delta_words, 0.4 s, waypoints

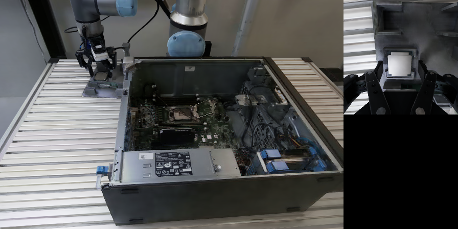R -254 483 696, 0 100 0, 100 0 -2, 66. Camera 507, 3 70 71, 100 -4 0

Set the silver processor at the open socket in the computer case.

R down 2 close 1
